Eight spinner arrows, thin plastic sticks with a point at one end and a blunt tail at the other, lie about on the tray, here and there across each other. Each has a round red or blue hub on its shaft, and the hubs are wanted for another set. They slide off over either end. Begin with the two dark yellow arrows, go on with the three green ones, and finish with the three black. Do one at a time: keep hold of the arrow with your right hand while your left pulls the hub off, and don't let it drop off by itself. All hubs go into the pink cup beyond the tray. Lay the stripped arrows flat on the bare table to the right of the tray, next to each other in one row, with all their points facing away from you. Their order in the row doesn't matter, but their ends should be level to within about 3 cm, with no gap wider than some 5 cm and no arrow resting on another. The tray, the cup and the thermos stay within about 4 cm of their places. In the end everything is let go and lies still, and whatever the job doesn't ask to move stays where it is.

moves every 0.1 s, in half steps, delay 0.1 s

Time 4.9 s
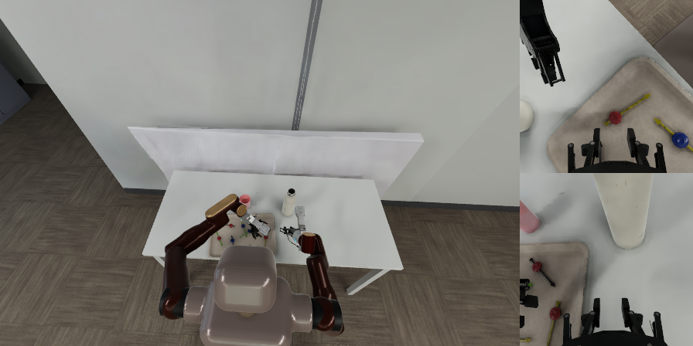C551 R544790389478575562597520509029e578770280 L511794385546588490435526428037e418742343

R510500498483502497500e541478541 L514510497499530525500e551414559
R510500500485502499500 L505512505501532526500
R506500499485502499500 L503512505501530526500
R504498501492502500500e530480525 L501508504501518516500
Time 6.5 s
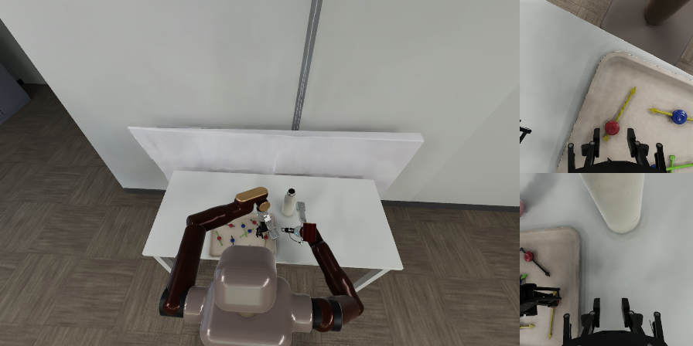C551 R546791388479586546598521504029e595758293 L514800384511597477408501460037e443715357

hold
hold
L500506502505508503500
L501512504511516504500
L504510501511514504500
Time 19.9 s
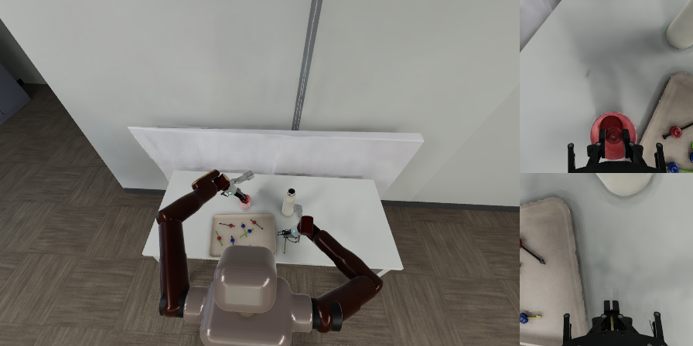C551 R541801382473594523595529494003e609736307 L484785437543587524549500413023e420698356

R502512498502488498498 L498518502
R500512500 L500514502
R498512498 L498514500
R497516496 L502516500
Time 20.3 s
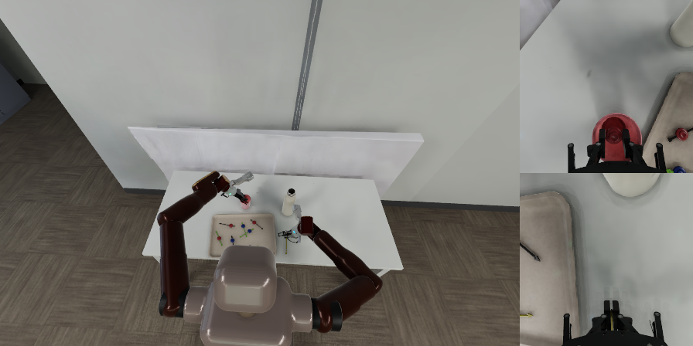C551 R542803383473594522596527500003e608736307 L484788438543587524549500413023e420702356

R497514496 L502514500
R497508496 L500508500
R495504497
R496502499
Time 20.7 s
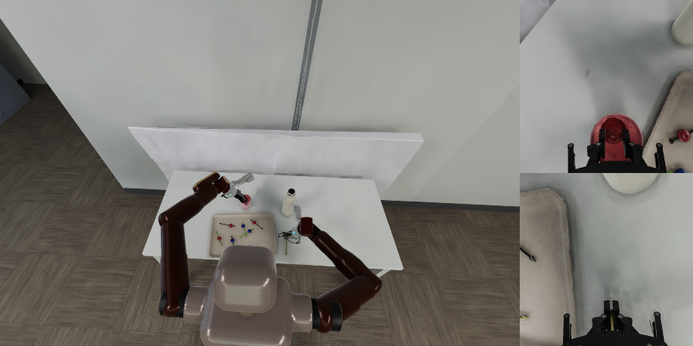C551 R542805382473594522596527500003e608737307 L484790438543587524549500413023e421703356

R498502498
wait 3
R498502498500498500514 L500500500500502498514
R498500498500498500510 L500500500500502498505
R500500500500500500507
hold
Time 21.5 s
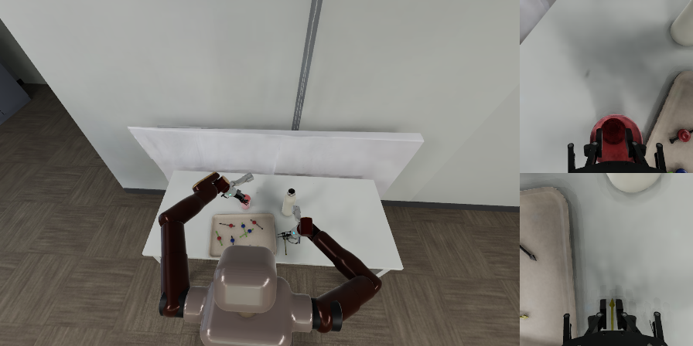C551 R541805382473594522596528501013e608737307 L484790438544587524549499413028e421703356

hold
hold
hold
R500482500 L500476498
R500464500500502500500 L500450498
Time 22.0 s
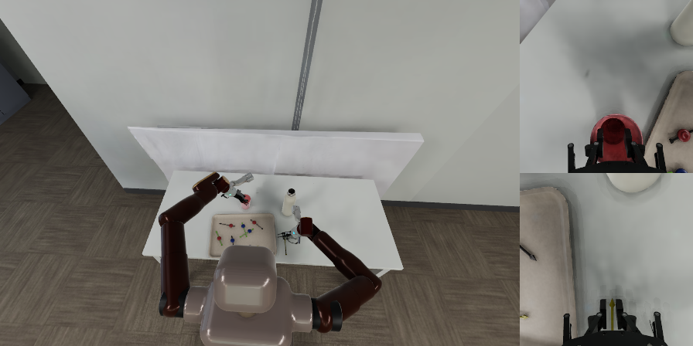C551 R541805381473594521596527500013e608737307 L484789437544587523548499412028e419702355

R495460505501512504500 L505456473
R491470508501520506500 L511478443502502498500
R491478504501520506500 L513494424
R488482502501520506500 L513500426501506496500
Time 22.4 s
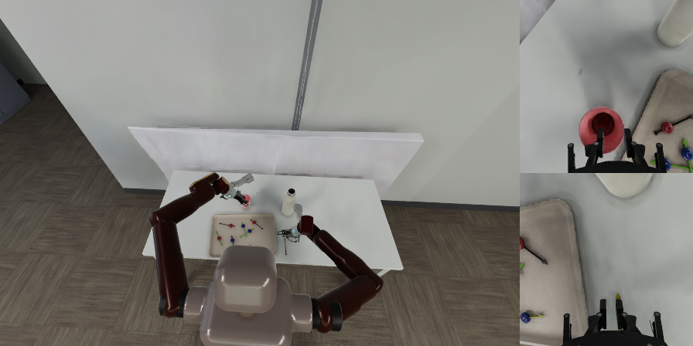C551 R540799383473593524595530491013e609736307 L484784430544587524548500412028e413698353

R486484503502522508500 L515506425503508493500e444512475
R484484503502522508500 L513510426501508494500e448518474
R490490500499514504500 L512506449499506496500
R488492500499514506500 L510506451501508494500
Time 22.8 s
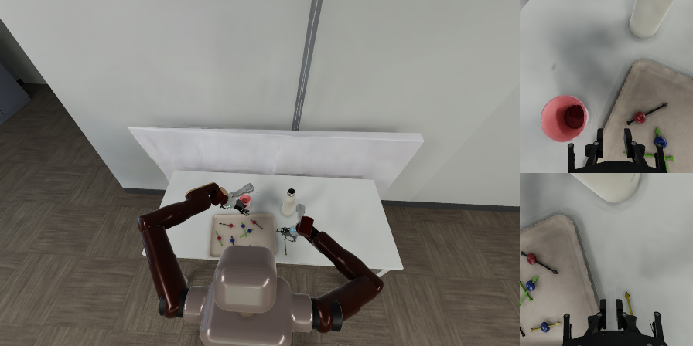C551 R538796383473592529591534476013e609736306 L486786417548585523544500410028e403699348

R486490503502520508500 L510508439503510493500
R484488501502522508500 L509514425500510492500
R487492498499514504500 L508510449501508494500
R489492498499514504500 L504510452501508496500
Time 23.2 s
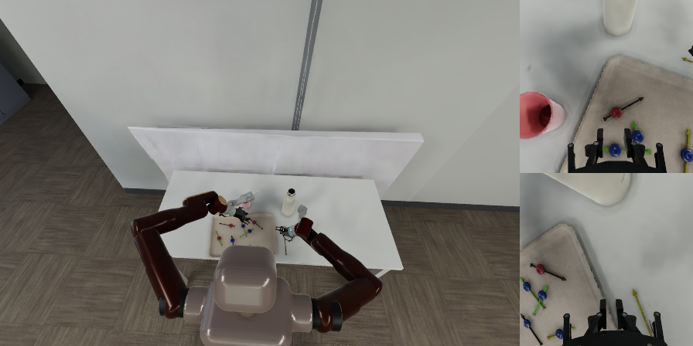C551 R536794384473591533585538463013e608738306 L488788404553582521538499407028e396701344

R488490502502520508500 L508510439503510493500
R484490501502522508500 L509516425500512492500e466524472
R490494500501514506500 L506512450499508496500e478520480
R490494500501514506500 L510508451501506494500
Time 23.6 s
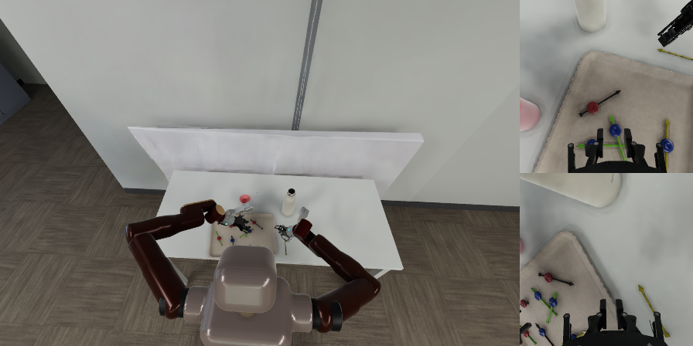C551 R534793384474589536577542453013e607739305 L490790393557580518532499405028e391703341

R493494504499520506500 L510508441504510491500
R488492502500522508500 L509514425502512491500
R490494500501514506500 L504510452499506496500
R492494500501516506500 L505512456499508494500
